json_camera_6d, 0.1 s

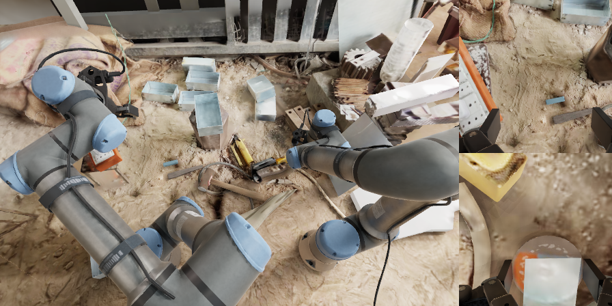R 370 39 1123, 8 54 84, 48 -76 45, 71. L -355 -115 779, -1 7 100, 100 -8 2, 88. Camera 1004, -3 -52 -85
{"right": {"position": [0.370, 0.039, 1.123], "rotation": [-0.876, -0.365, 0.315, 0.476, -0.758, 0.447], "gripper": 0.071}, "left": {"position": [-0.355, -0.115, 0.779], "rotation": [-0.078, -0.995, 0.064, 0.997, -0.077, 0.016], "gripper": 0.088}}

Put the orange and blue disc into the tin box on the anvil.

{"right": {"position": [0.373, 0.041, 1.119], "rotation": [-0.874, -0.352, 0.336, 0.476, -0.761, 0.441], "gripper": 0.061}, "left": {"position": [-0.355, -0.115, 0.779], "rotation": [-0.078, -0.995, 0.064, 0.997, -0.077, 0.016], "gripper": 0.088}}
